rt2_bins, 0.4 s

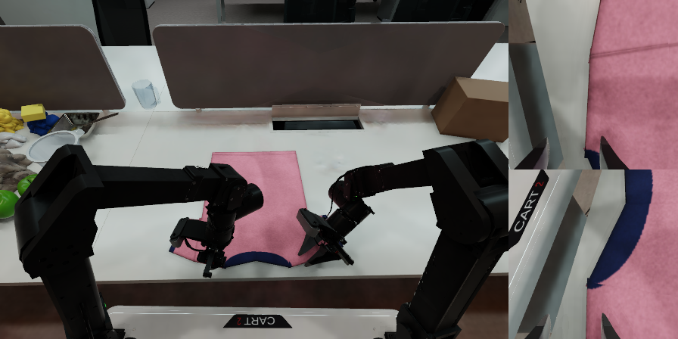R 180 -126 31, -45 66 -59, 89 29 -36, 34. L 166 100 38, -23 21 -95, 96 -13 -26, 33. Camera -50 0 621, 66 1 -75, 1 -100 0

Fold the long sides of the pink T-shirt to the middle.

0 149 124 160 112 122 73 156 149 134 152 131 115 86 158
